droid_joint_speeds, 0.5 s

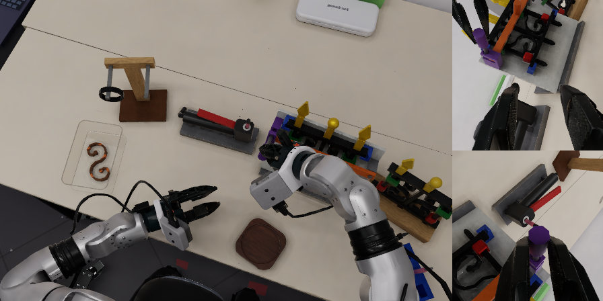R joints -97 -53 70 17 8 -28 55, 355 -16 195, 29 61 -74, 29 68 67, 15. L joints -4 57 -27 -25 12 -16 0, 263 58 118, 63 -78 -4, -45 -32 -83, 36. Camera 75 -34 922, 34 12 -93, 32 -95 0

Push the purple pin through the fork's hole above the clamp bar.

[0.00, 0.13, 0.00, 0.31, -0.04, -0.19, 0.01, 1.00, 0.00, 0.00, 0.00, 0.00, 0.00, 0.00, 0.00, 0.56]
